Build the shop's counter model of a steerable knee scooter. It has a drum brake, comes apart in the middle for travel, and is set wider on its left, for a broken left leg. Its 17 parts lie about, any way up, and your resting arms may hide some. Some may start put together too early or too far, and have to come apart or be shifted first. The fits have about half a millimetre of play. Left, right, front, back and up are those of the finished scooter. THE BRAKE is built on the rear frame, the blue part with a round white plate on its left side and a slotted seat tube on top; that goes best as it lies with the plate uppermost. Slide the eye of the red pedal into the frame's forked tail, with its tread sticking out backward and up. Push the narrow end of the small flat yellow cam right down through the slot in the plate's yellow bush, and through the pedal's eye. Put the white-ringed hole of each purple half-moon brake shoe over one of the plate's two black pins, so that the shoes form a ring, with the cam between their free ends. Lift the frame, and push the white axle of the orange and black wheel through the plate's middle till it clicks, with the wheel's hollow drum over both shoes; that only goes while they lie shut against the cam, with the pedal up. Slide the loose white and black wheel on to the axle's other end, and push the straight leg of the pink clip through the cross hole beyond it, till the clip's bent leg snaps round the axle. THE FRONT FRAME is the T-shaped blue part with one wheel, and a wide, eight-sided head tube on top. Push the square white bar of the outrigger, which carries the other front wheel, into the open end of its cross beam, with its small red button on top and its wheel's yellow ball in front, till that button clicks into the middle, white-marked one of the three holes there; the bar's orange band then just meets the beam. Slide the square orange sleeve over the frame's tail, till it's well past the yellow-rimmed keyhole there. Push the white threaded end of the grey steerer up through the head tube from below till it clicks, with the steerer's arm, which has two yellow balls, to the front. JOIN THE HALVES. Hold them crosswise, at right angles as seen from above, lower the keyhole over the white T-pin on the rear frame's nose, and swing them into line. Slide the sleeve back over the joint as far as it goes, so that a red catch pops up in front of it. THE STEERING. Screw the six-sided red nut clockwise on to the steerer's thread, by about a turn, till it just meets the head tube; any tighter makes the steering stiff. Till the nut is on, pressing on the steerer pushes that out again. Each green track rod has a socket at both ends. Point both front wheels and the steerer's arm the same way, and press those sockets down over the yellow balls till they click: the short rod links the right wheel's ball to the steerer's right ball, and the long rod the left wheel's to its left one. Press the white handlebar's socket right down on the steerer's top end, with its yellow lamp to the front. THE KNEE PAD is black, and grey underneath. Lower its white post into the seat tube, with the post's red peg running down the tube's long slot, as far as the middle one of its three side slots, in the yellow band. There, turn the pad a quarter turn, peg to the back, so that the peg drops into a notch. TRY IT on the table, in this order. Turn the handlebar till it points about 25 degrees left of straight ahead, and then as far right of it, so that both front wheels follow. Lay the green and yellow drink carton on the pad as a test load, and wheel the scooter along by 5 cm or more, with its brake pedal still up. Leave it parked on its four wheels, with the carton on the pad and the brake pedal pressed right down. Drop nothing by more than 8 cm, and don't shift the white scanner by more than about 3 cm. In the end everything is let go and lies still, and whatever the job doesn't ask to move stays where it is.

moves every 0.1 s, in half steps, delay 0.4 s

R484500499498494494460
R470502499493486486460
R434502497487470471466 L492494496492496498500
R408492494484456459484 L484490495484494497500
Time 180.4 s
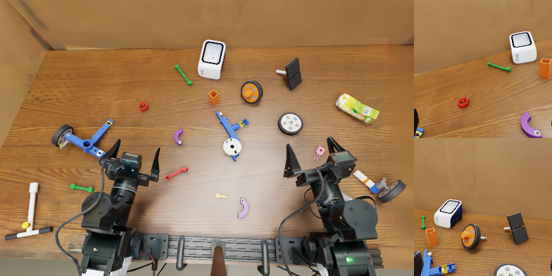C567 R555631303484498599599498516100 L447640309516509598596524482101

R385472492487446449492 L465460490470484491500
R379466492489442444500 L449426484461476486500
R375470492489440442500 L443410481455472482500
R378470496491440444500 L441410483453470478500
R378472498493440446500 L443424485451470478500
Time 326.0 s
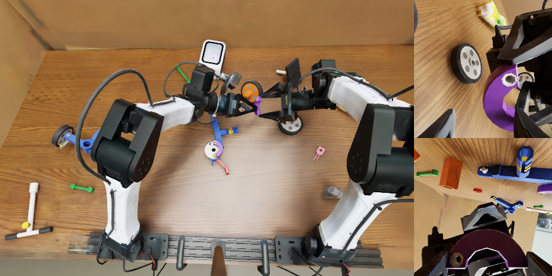C567 R533654343412544515494520402061 L530661343595533501530415457044

R504504500 L492502504
R504504500 L492502502
R502504500 L494500502
R502504500
R504504500
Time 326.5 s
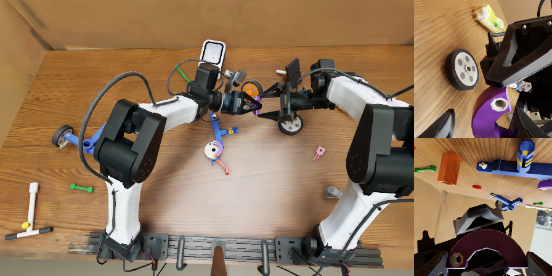C567 R532653342411543514494520402061 L533659343595533501530416455044

R502504500 L498500498500500500460
R502504500 L498500498500500500460
L498504498500500500480
L498504496500500500481
L498504496500500500481
L498504496500500500481
L498504496
L498504496
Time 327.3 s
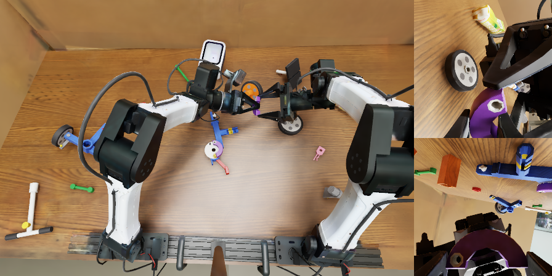C567 R532653342411544514495521402061 L533658344595532501530415456020

L498504496
L498504496
L498504496
L498504496
L498502496
L498502498
R500498500500500502514
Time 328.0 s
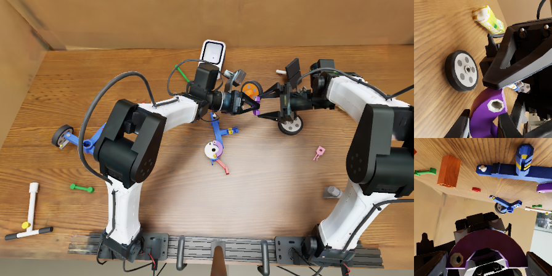C567 R532654342411544514495521402061 L533659344595532501529415456020

R500498498500500502511
R498498498500500500507
L504490504
R502504500 L504490504
R502504500 L502490504
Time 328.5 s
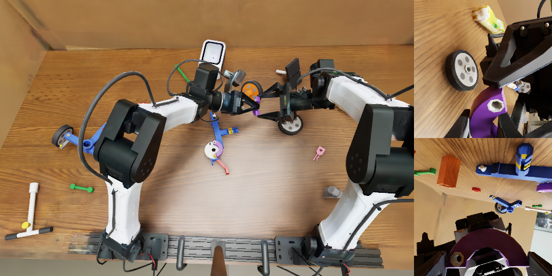C567 R532653342411543514494520402072 L533660343594533501530415457020

R504508508 L502490504
R505514516504498496500 L504490504
R515508513504498496500 L504492504
R523504511504498496500 L502492504
R542494506 L502492506
R558488497 L502492504
R556490497506500498500 L502492504
R546494500508498498500 L502492504
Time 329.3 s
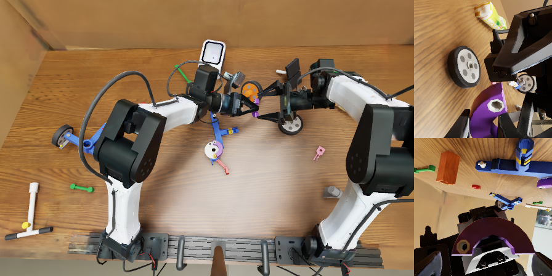C567 R532652342411543513495520402071 L533660343594533501530415456020

R528502503506496498500 L502492504
R516508507506496498500 L502492504
R510516510504496498500 L500494504
R508518508 L500496502
R508520508
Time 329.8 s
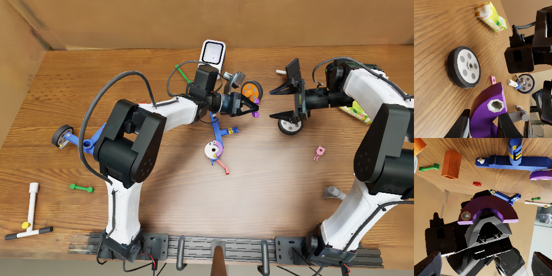C567 R540646340411543514493519402071 L533660343594533501530415456020

R508522508
R508520506
R506514502
R504506502
hold
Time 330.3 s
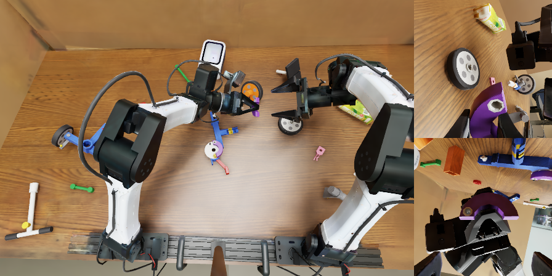C567 R541646341411543514495521402071 L533659343594533501530415456020

R502504500
R502506498
R502504498
R500504498
hold
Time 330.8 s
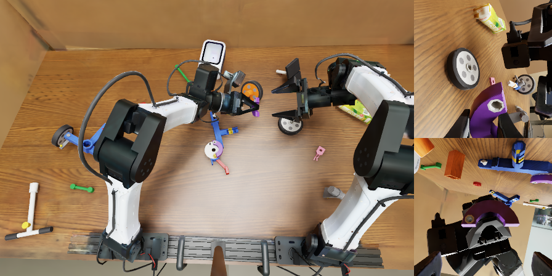C567 R542648341411543514495521402071 L533659343594533501530415456020

hold
L490502492498498508490
L479504487497496518490
L453508472496490538490
L432504463501488554490
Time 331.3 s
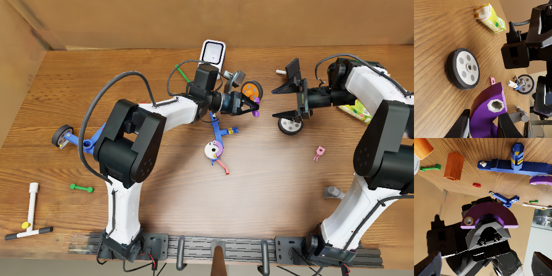C567 R542648341411543513495521402071 L533659343594533501530415456020

L416504458503486568490
L406518457504486576490
L400532459502484582490
L400536459502486586490
L400532459502486586490
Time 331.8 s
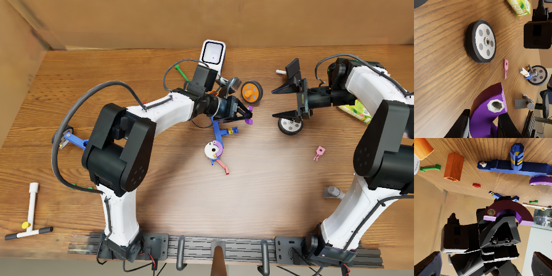C567 R542648341411543513495521402071 L523661335582557499554421470020

L398524463502486586490
L402526469502484582490
L409530472502482576490
L431532483505486558490
L450534492506488544490
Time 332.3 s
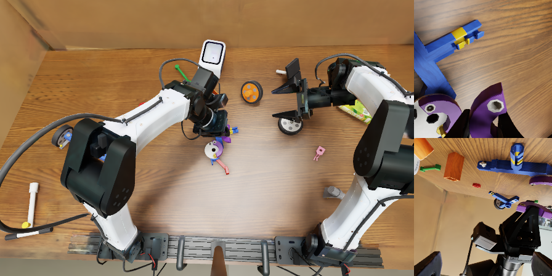C567 R542648341411543513495521402071 L503667321540591495590460482020

L466528496505492530490
L472526491501496522490
L477526489497498516490
L479524487495498514490
L481524485495500512490
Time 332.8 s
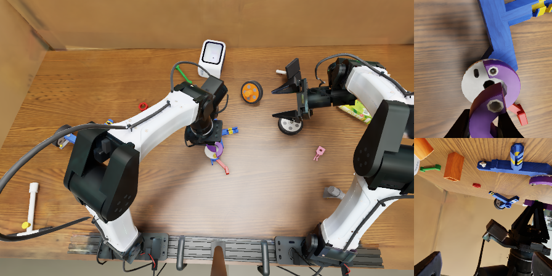C567 R542648341411543513495520402071 L493670318511599499599489488019

L483524485495500512490
L485524485494500510490
L487522485494500508490
L489516488494500506490
L496508494
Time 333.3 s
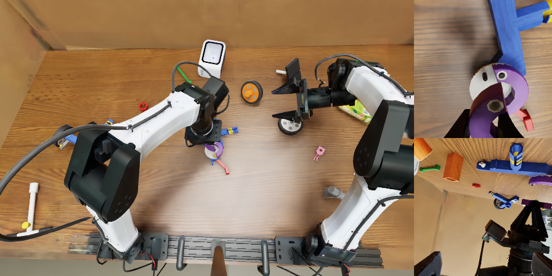C567 R542648341411543513495520402071 L492670318508600501599492489019

hold
hold
hold
hold
L502502500
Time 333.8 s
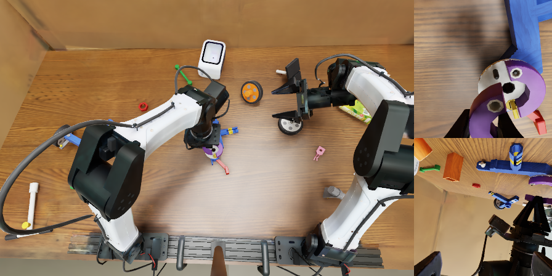C567 R542648341411543513495520402071 L490673316504600498599496490019

L502506502502502500490
L504512502
L504516502504502502490
L504514502
L502512502
L502512502502500504490
L500512502
L500510502
L500506504
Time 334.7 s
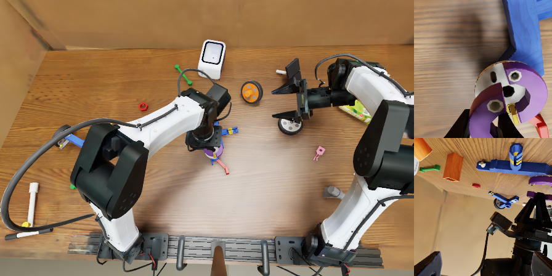C567 R542648341411543513495520402071 L491675316503600498599497488019

L500502504
L500502504
L500502504
L500502504
hold
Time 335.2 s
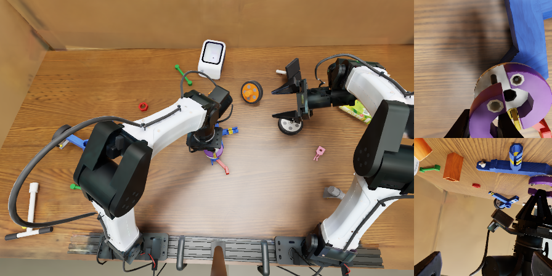C567 R542648341411543513495520402071 L491676316501600498599499488019

hold
hold
L500502502
L500504500
L500506500
L500508500
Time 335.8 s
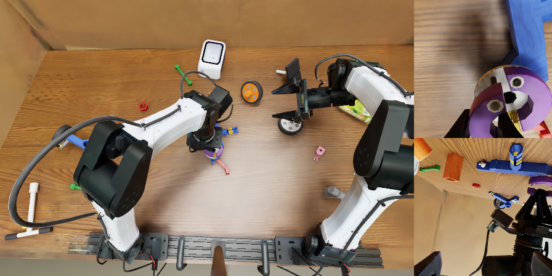C567 R542648341411543513495520402071 L491677316501600499599499488019

L500508500
L500508500
L500506500
L500506500
L500506500
L500506500
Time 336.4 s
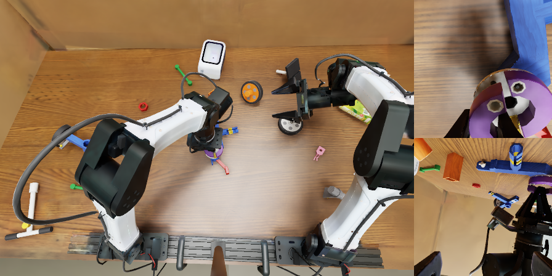C567 R542648341411543513495520402071 L491678316501600499599499488019

L500504500
L500502500
hold
hold
L498502500500502502490
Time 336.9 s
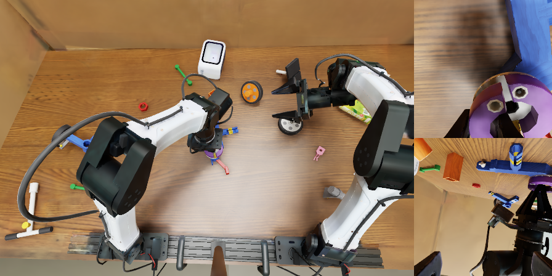C567 R542648341411543513495520402071 L491680316501600499599499488019

L498506500498506504490
L498508500498508506490
L498508502498510506490
L500500502500510504490
L502500502500508504490
L502500502498506502490
L500500500500500500490
hold
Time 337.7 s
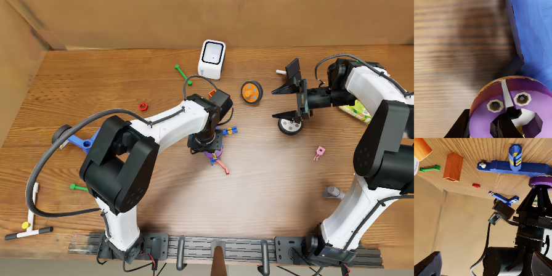C567 R542648341411543513495520402071 L490681316499600499599501487019

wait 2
L500500498500496500490
L500500498500492500490
L502500496500486500490
L502500496498484500490
L502500496498486500490
L502500498498490500490
L500500498498494500490
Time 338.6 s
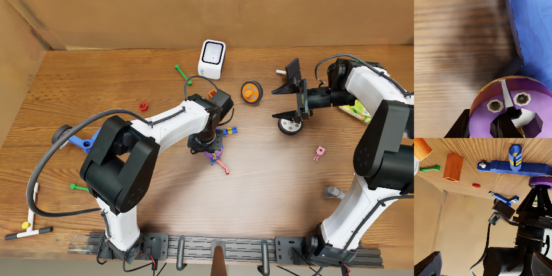C567 R542648341411543513495520402071 L491681316499600499599501488019

hold
hold
L500500498500500500514
L500500500500502500505
L502488502504502498500
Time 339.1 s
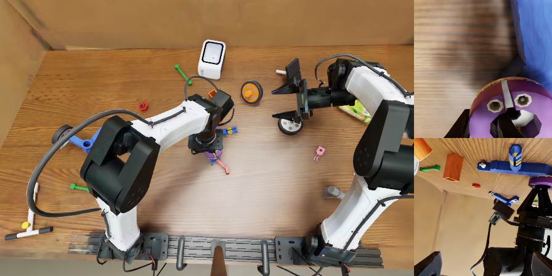C567 R542648341411543513495520402071 L491681316499600499600501493019

L504476506506502494500
L504466504506502496500
L504456504506502496500
L506444506506502496500
L511432512508502494500
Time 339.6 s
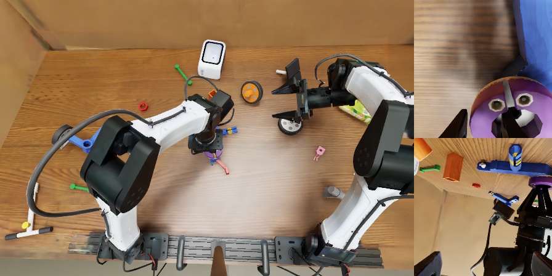C567 R542648341411543513495520402071 L491681316498600499600502493024

L515432515510502494500
L515438517510502492500
L515446517512502491500
L517454517512502489500
L515458517512502489500
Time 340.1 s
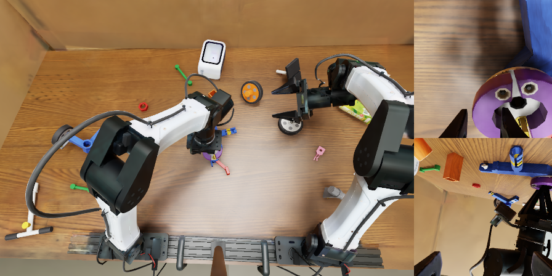C567 R542648341411543513495520402071 L489678314495600494600505493024

L515458515512502489500
L515458515512502489500
L515458515512502489500
L513464513510502492500
L508478508506502494500
L504494502
